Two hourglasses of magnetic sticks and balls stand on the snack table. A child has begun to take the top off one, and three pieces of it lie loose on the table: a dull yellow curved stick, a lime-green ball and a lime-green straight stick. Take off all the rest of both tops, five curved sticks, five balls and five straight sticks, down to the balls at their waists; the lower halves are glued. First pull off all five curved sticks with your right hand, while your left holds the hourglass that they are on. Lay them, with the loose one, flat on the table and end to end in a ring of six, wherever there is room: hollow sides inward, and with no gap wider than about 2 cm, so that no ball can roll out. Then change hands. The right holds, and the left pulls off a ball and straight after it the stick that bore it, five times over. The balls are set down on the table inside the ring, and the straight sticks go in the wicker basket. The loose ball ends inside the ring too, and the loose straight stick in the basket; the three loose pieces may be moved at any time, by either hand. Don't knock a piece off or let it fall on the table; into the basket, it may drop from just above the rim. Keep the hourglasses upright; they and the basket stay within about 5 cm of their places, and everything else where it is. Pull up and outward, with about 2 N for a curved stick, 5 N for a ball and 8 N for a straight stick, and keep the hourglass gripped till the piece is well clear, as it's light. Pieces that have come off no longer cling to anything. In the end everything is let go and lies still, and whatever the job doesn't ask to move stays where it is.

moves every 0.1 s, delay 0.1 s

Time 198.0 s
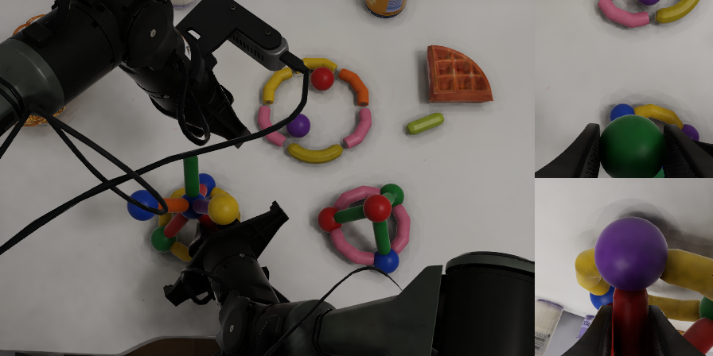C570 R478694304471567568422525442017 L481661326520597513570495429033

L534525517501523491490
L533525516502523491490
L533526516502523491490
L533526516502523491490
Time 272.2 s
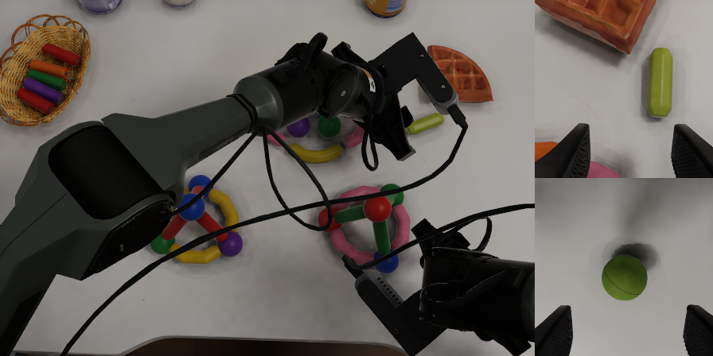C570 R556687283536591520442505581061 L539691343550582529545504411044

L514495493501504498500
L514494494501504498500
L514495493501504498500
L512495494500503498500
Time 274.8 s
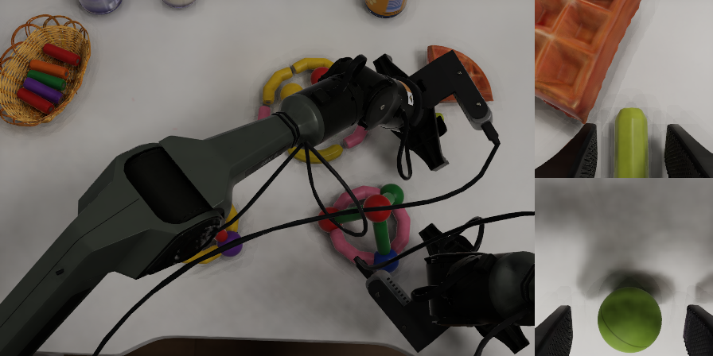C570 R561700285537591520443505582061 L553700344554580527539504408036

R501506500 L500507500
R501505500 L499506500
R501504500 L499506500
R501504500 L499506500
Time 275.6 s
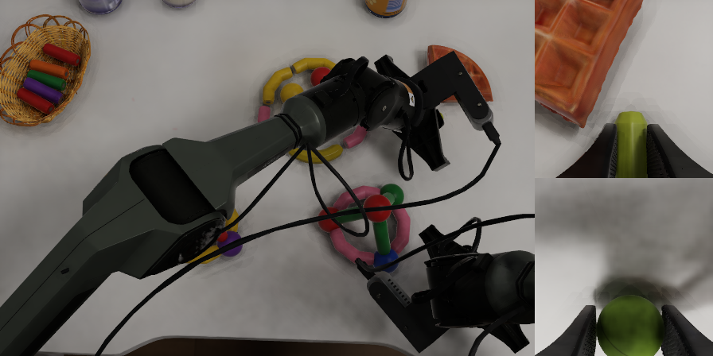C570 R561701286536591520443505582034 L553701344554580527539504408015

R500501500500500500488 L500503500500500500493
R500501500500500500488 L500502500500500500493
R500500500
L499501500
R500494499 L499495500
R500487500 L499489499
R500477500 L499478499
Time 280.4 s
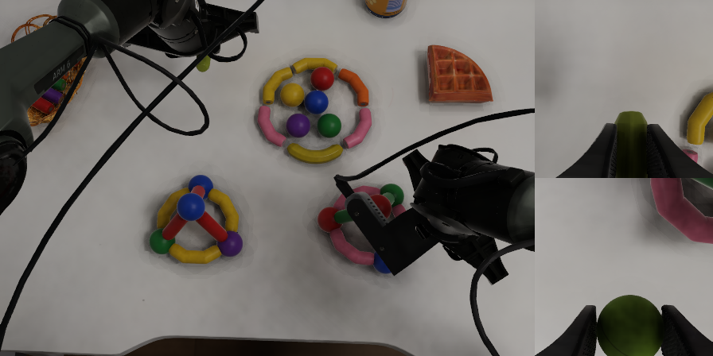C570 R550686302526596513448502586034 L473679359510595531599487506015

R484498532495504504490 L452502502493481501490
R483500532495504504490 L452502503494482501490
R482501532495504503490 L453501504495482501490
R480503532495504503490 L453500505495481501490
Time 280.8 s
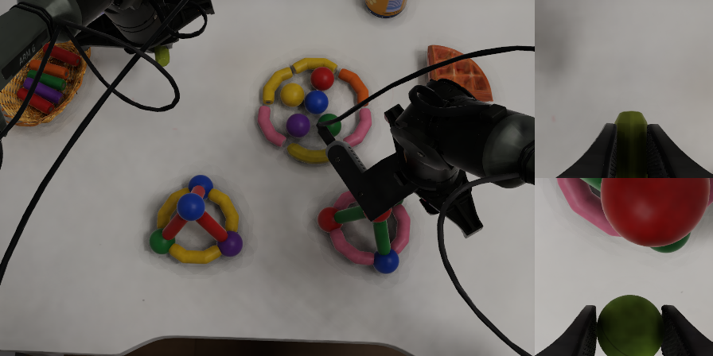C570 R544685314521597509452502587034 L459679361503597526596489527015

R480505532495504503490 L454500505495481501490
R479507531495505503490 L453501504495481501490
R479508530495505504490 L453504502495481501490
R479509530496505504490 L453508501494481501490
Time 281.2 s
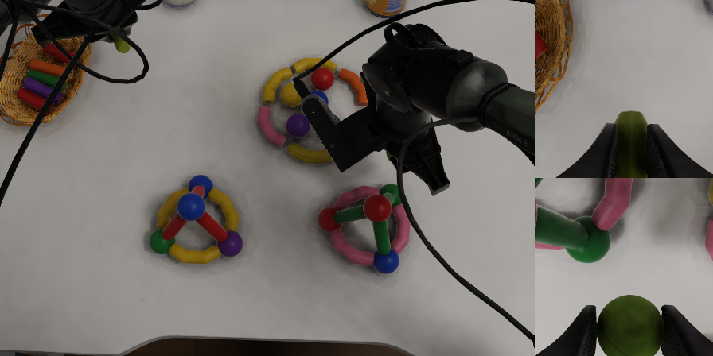C570 R536685325517599505455503589034 L445677364498597523588491547015

R479509530496504504490 L453510500493481502490
R479509531497504505490 L453513499493481502490
R480508532497504506490 L453514499493481502490
R482508533498504507490 L455518498494482502490
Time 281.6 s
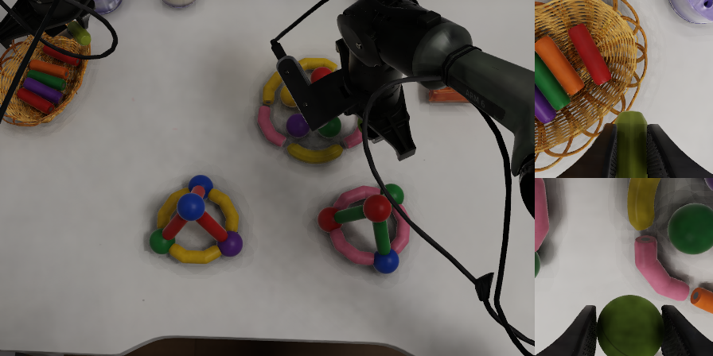C570 R528687336511599502458503591034 L431677365493598518576494565015

R484508533498504507490 L458521498495484501490
R491508523499503505490 L471518497496489501490
R495513518499502504490 L482522498496493501490
R497517515499502503490 L489525498497496501490
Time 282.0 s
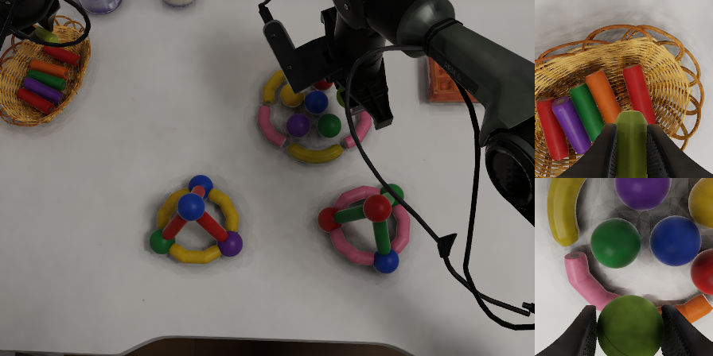C570 R522689346504600501461500592034 L419681365489599513564497576015

R498515513 L493523499497498501490
R500517509 L495521499
R502516505 L496518498
R502517503 L496517498
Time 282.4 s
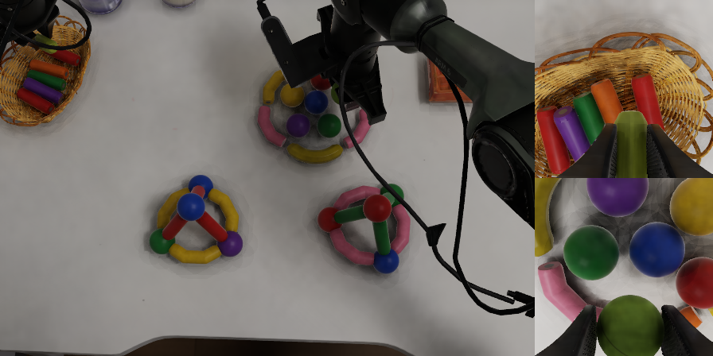C570 R521693348502600500462501592034 L418685366488599511563499578015

R503516503 L497516498
R503515503 L497516498
R503515503 L497514497
R503515503 L496512497
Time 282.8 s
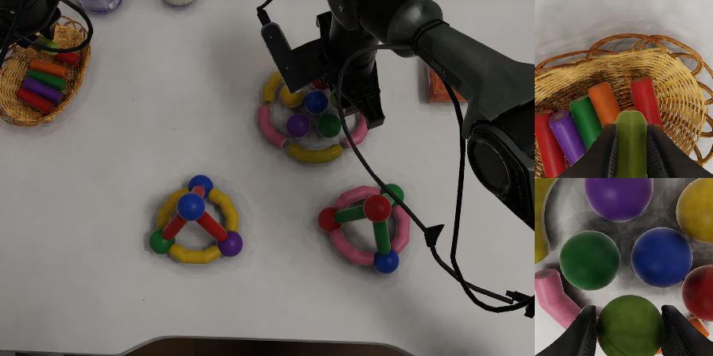C570 R521696348502600499462501592034 L418687366488599511563499578015

R503515503 L496511497
R503514502 L497511497
R503511502 L497511497
R503508502 L498509497
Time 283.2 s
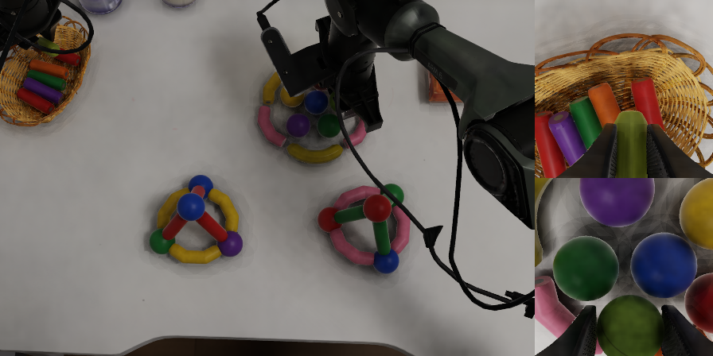C570 R521698348502600499462501592034 L418688366488599511563499578015

R503507502 L498506498
R503506502 L498502499
R503506502
R503506502
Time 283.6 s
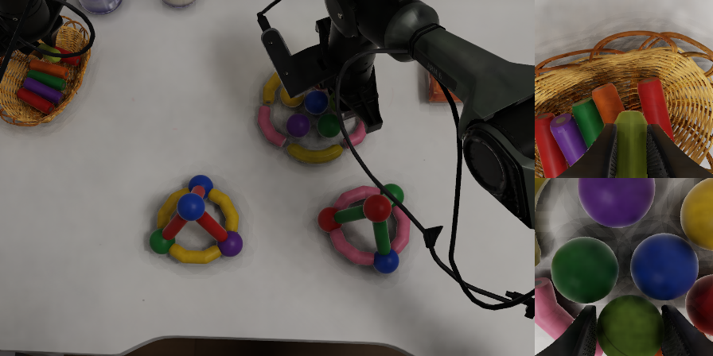C570 R521699349502600500462501592034 L418690365488599510563500578015

R502504501
R501502501
hold
hold
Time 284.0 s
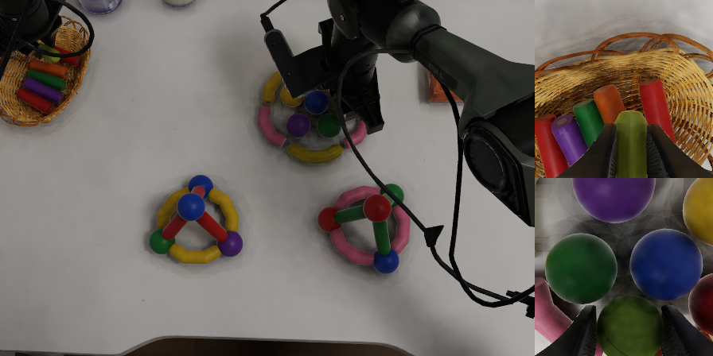C570 R522700349502600499463501593034 L418690365488599510563500578015

hold
R500499500500500501514 L500500500500500500518
R500499500500500501506 L500500500500500500518
L500500500500500500513
hold
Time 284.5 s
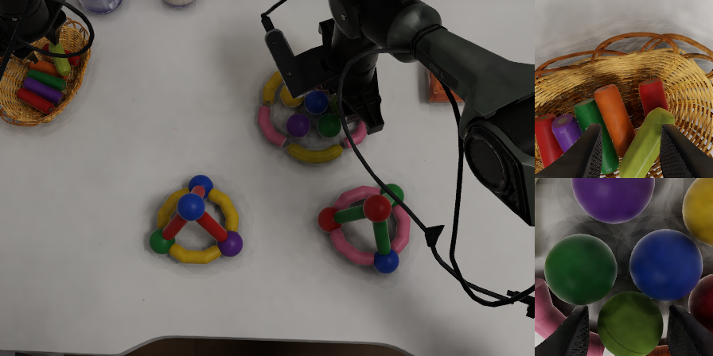C570 R522700349501600499463501593041 L418690365488599510563500578031

hold
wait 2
R500491500
R500483500
R505473497501500500540
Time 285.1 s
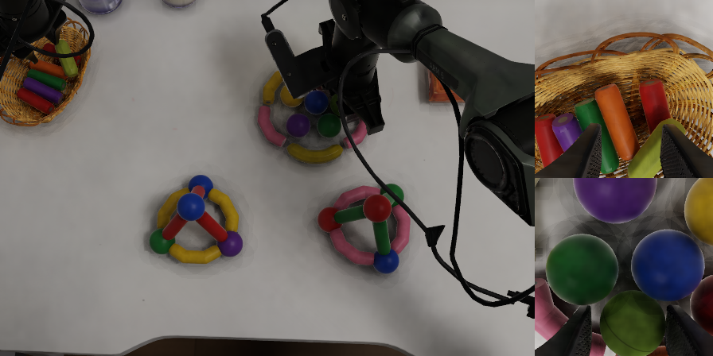C570 R522700349501600499463501593040 L418690365488599510563500578032

R509466494500500500540
R519468487499499499536 L500494500
R528474481498500498517 L500488500
R533480477498500498506 L500478499501500499500
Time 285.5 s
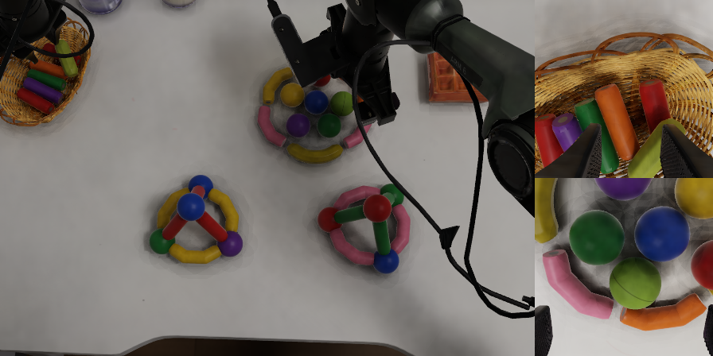C570 R525690347500600501463499593086 L418690365488599510563500578032

R534483477 L501469499502500499500
R533482479 L503461499506501497540
R532482481 L505458499510501495540
R521487489 L505470498508501496540
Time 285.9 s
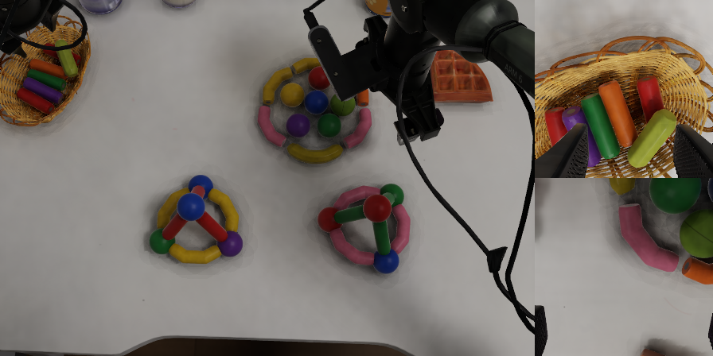C570 R536685339502600498463503593089 L417682365488598513563497578056

R519488490 L505475498509501495524
R518489490 L506477499509501495512
R519489488 L506476499509501495500
R513492493 L505481501507501497500
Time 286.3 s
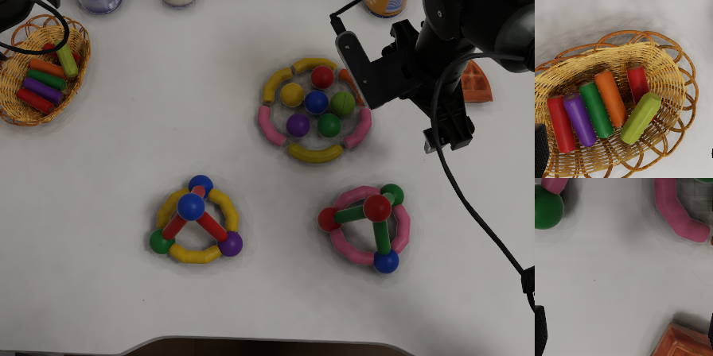C570 R542681334501600498463502593089 L418675364493598521563488577089

R510493494 L505483501507501497500
R509494495 L504485501506501497500
R510494494 L504485501506500497500
R509495495 L504485501506500497500
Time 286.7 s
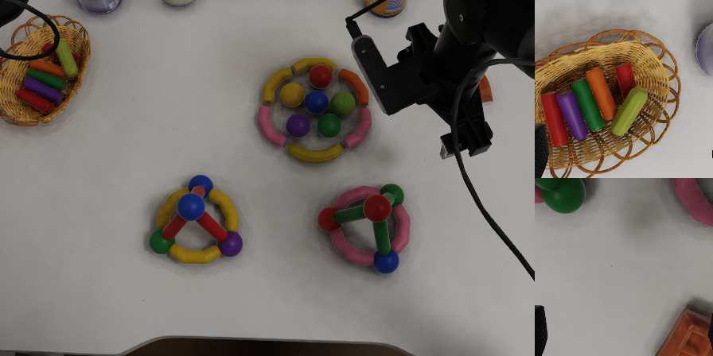C570 R546679332501600499463502593089 L419671363495596527564482575089

R508495495 L504486501506500497500
R508496496 L504486501505501497500
R508496496 L504486501505501497500
R507496496 L504487501505501498500
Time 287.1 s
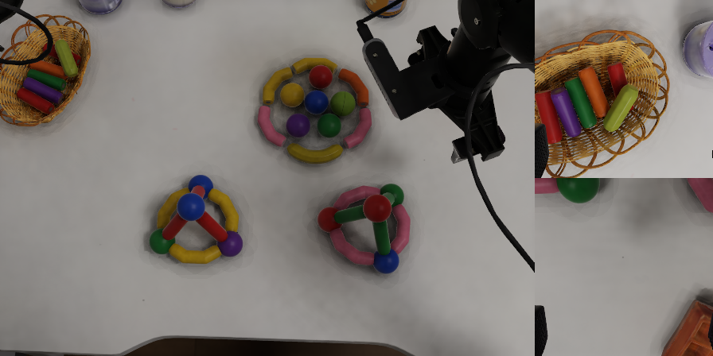C570 R548677330501600499463502593089 L419668363497595531563478574089

R504497498 L503490501504500498500
R502498499 L503492501503500499500
L503493501
L502494501
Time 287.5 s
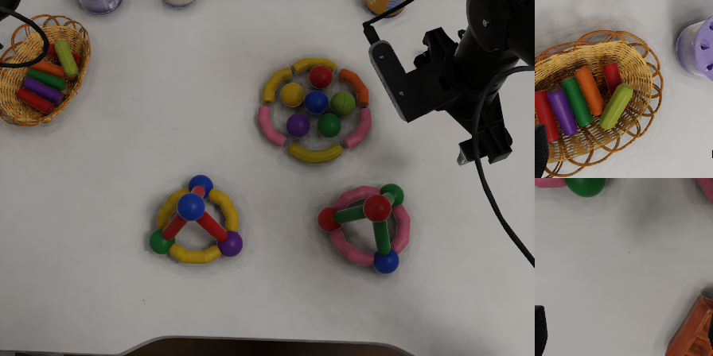C570 R550677329501600499463502593089 L420667363498595533563476574089

L502494502
L503494502
L502494501
L502496501
L501498501
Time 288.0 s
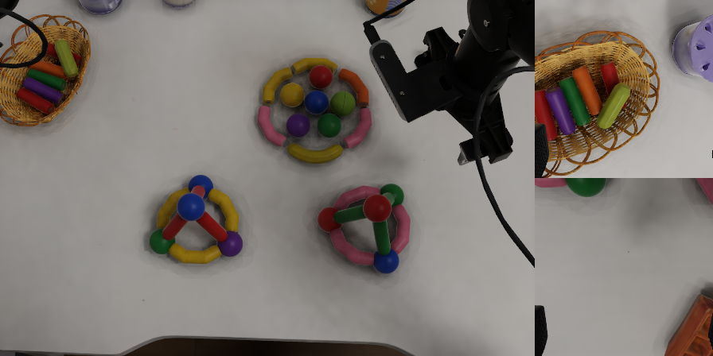C570 R550677329501600499463501593089 L420665363499594534563475573089

hold
hold
hold
hold
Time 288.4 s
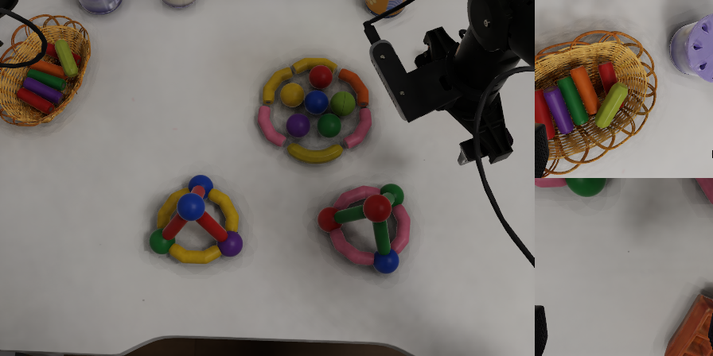C570 R550676329501600499463501593089 L420665363499594534563474573089

hold
hold
hold
hold
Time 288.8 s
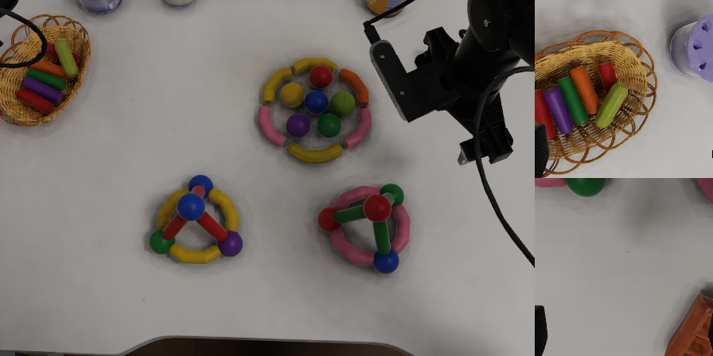C570 R550676329501600499463501593089 L420665363499594534563474573089

hold
hold
hold
hold
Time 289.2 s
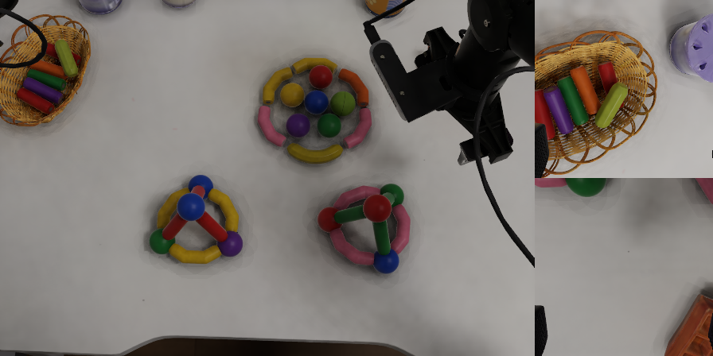C570 R550676329501600499463501593089 L420665363499594534563474573089

done
